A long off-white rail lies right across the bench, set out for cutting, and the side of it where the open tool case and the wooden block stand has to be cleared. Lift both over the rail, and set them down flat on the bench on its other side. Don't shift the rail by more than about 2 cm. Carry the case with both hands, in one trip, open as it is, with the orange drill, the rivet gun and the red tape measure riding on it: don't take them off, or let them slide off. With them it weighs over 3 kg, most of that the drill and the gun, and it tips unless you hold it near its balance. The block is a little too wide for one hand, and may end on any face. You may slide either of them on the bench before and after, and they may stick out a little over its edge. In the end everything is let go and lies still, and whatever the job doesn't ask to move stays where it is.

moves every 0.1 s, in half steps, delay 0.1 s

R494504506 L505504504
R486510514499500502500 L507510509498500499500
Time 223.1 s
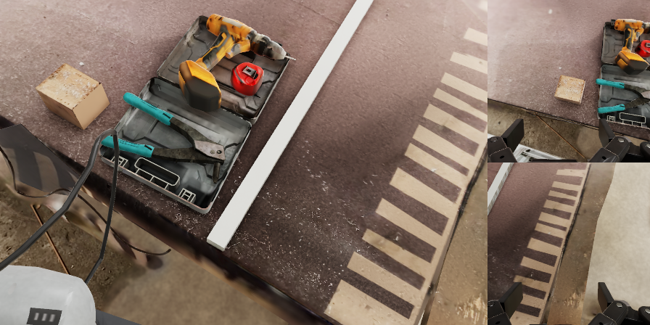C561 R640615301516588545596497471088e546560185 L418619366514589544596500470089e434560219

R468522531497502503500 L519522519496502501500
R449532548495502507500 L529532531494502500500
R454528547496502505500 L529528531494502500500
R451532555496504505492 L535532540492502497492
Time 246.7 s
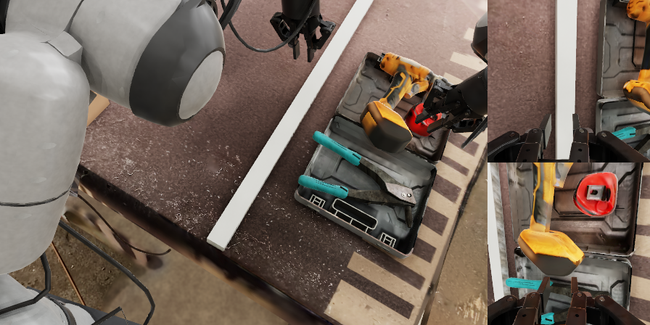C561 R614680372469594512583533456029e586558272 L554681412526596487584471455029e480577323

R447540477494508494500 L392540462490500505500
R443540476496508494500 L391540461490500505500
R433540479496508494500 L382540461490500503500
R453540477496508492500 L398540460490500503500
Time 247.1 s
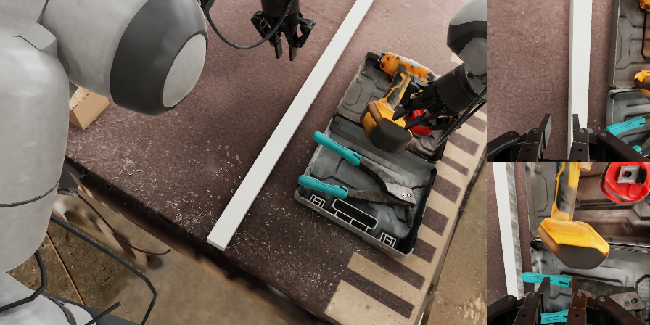C561 R602680373467593512582535456029e582557271 L545681413527595485584469455029e475574323

R451540476496508494500 L393538460490500503500
R447540477496508494500 L391538460490500503500
R438540478496510494500 L386538458489500502500
R455540478496508492500 L400538458490500505500
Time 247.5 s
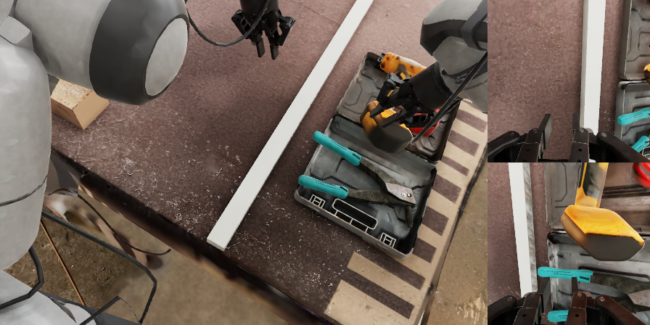C561 R590680374465593513581537455029e579555270 L535681413529594483583467455029e471571322

R450540478496508494494 L396538457488500504494
R448538480496508494494 L393536454488500504494
R438540483496510494500 L386536451486500504495
R456540480496508492500 L401534450486500504500
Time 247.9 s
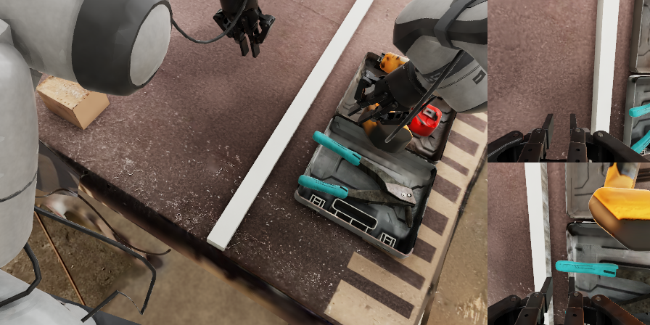C561 R578680375462592513580539455023e576555270 L525681414530594483583466456023e467569322

R453540482496508494500 L397532449487502502500
R450540480498508495500 L395532448485502501500
R442540484498510495500 L390532446485502501500
R460540482496510492500 L404532447484500503500
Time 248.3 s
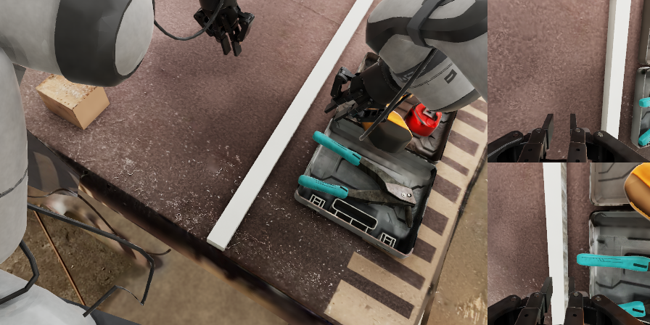C561 R566680376460591513579541455023e574554270 L515682414531593481582464456023e464568322

R455540482496508492496 L402530447485500501500
R451540483496508494500 L400530446485500501500
R441540486498510495500 L394530446485500501500
R461540484498510493500 L407530446487500502500
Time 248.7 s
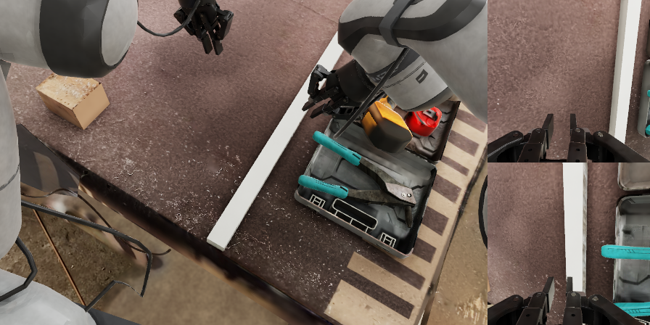C561 R554680377458590513578543455019e571554270 L505682414532593479582462457023e460567322

R458542485498508493500 L407530446485500501494
R454542486496508494500 L405528443485500499494
R445542489496510494500 L397528445484500498495
R462544489496510492500 L411528445485500499500
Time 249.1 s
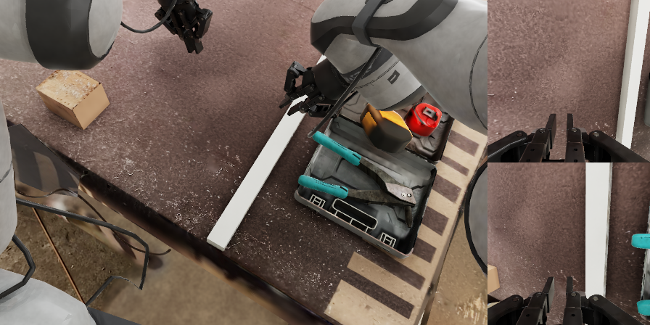C561 R542679377456589513577545454019e568554270 L495682414533592477582461458017e457566322

R458546492498508493496 L409528445485500499500
R454550492498508495500 L409528445485500499500
R444552495498510495500 L404528443484500498500
R461554495498510495500 L416528443485500499500
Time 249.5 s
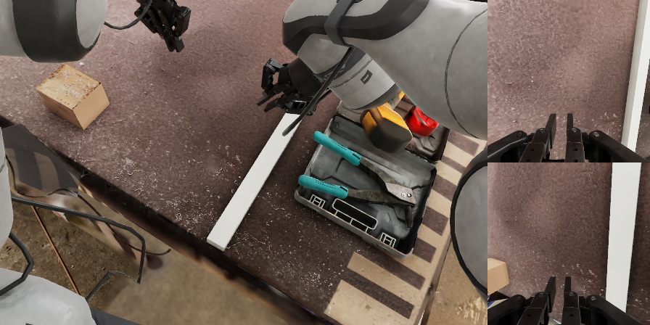C561 R530678378454588514576547454015e566554271 L485682414534591476581459458017e454566323

R458554498498508495500 L414528444485500499500
R455554501498508495500 L411526445484500498500
R443554505498510495500 L405526445484502498500
R459554507498510495500 L419526448485500499500
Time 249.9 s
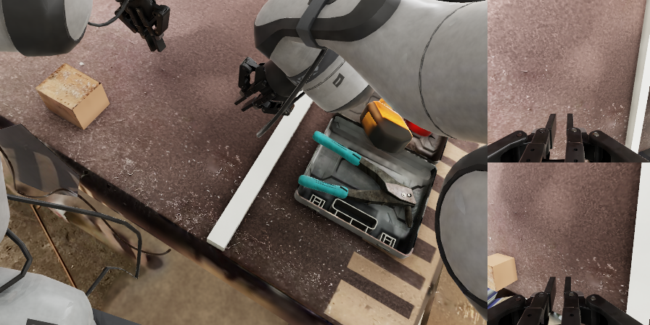C561 R519678377452587514574549454015e563555272 L475682413535590474580457459017e450566323

R452554509498508495495 L415526451485500499494
R451554512498508495495 L413526452484502498494
R440552515497510497500 L407526452484502498500
R457554514498510495500 L419528454485502501500
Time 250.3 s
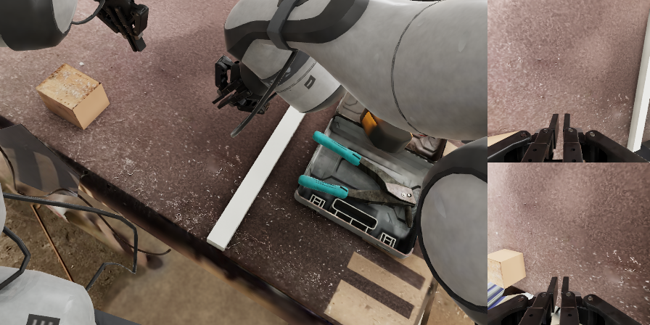C561 R507678378450586514573550454009e561556274 L465681412537589472580454460010e447566323

R453554513499510497500 L415532457485502501500
R450556516499508497500 L413536457483502500500
R439556517499508497500 L405536458483502500500
R457556514499508496500 L417538460483502500500
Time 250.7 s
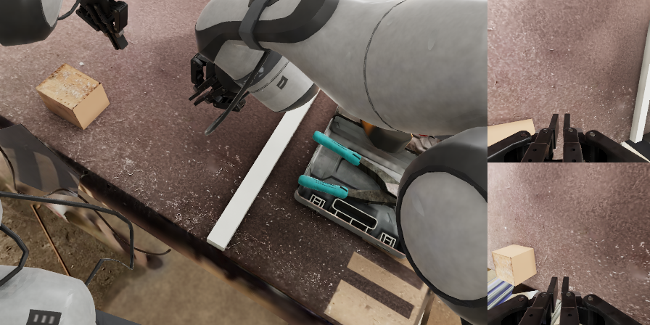C561 R496678379448584514572552453009e558558276 L456680411539588471579452461010e444566324

R450556514499510496500 L413538459483504500500
R448556516499510496500 L411536458482504502500
R436556518499510497500 L403536457482504502500
R454556518499508496500 L417536458482504502500
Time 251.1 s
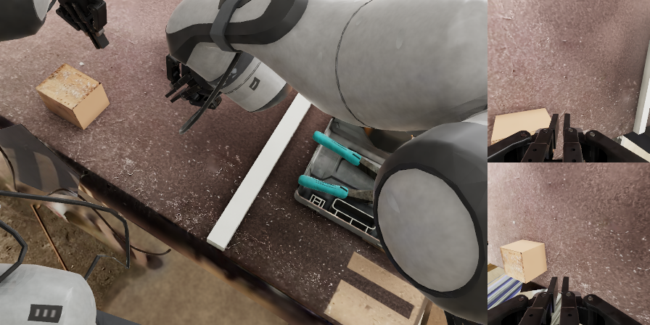C561 R486678380447583514571553453010e556559279 L448680411540587470578451462010e441568326

R451558519499508496494 L415536459483504500494
R448560520499510496494 L413536459483504500494
R438560520499510496500 L405536458481504500495
R454562518499508496500 L419536459483502500500
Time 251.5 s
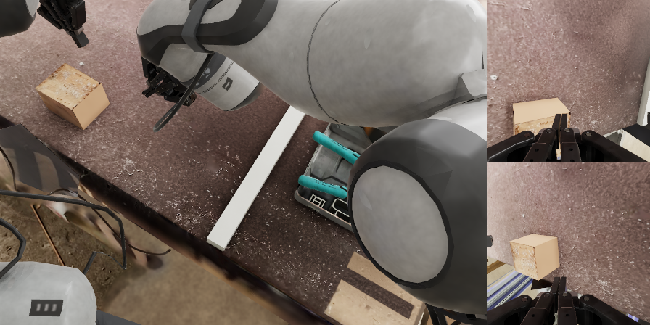C561 R472677381444582515568556453003e552563282 L437680411541585468577449463004e437571328

R449562518499508496500 L417534460483502500500
R453562519500508494500 L417534458483504500500
R454562522500508494490 L420534457481504500496
R466564520501508492496 L428534458482504502496
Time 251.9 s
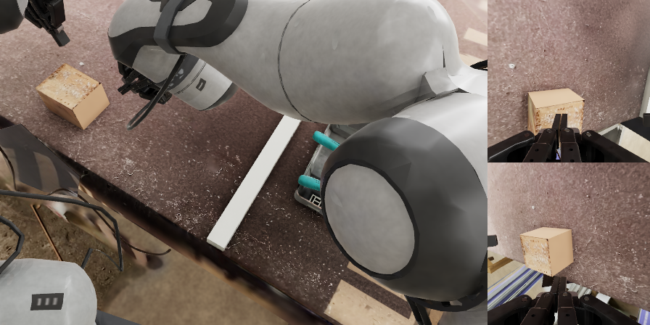C561 R462677381442580515567557452003e548565284 L429680411543584467577447464004e433573329

R474566520501508492497 L436536458482504502497
R484568520501508490500 L444534459482504502500
R491566520501506490500 L451534457483504500500
R498566518501506490500 L453534458485504501500
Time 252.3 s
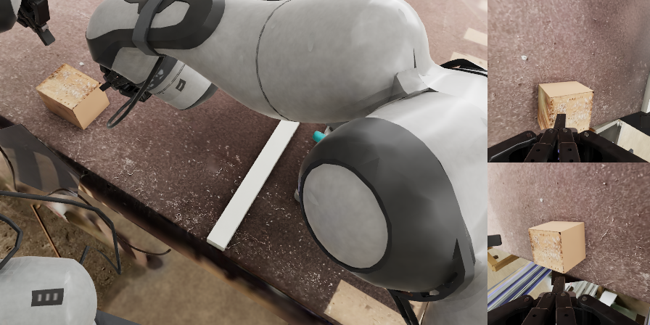C561 R452677382440578515565559451000e545568286 L421680411543583465576446464000e430576331

R502566518502506488500 L456534457485504501500
R510568514502508488500 L463532455484502503500
R510568514502508488500 L465532456484502503500
R510568514502506488500 L465532456484504503500
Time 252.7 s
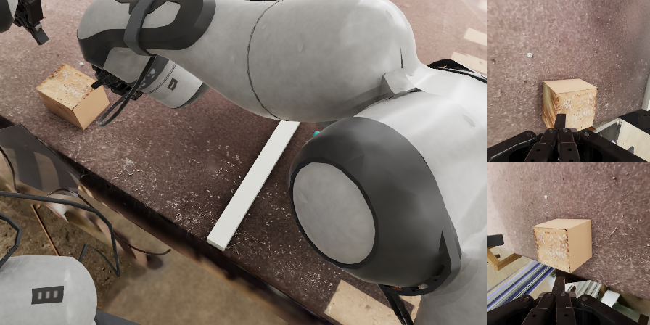C561 R449677383439578515564560451000e544570288 L418681411544583465576445465000e428578332

R508566513502506488500 L463532455484504503500
R510566514502506488500 L463532453484504503500
R514566514503506486500 L467532455485502501500
R521568512503506486500 L472532454487502502500
